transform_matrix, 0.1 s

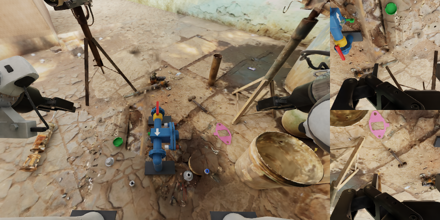R 348 -373 587, 49 -3 -87, 0 100 -3, 88. L 348 361 576, 45 0 -89, 2 100 1, 87. Camera 60 -12 919, 64 1 -76, 1 -100 -1
right matrix: -0.873 0.004 0.487 0.348 -0.011 1.000 -0.028 -0.373 -0.487 -0.030 -0.873 0.587; gripper: 0.088
left matrix: -0.891 0.022 0.453 0.348 0.024 1.000 -0.002 0.361 -0.453 0.009 -0.891 0.576; gripper: 0.087

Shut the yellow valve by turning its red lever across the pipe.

right matrix: -0.880 -0.028 0.474 0.351 -0.050 0.998 -0.034 -0.372 -0.472 -0.053 -0.880 0.578; gripper: 0.076
left matrix: -0.895 0.022 0.446 0.357 0.023 1.000 -0.003 0.353 -0.446 0.007 -0.895 0.569; gripper: 0.048
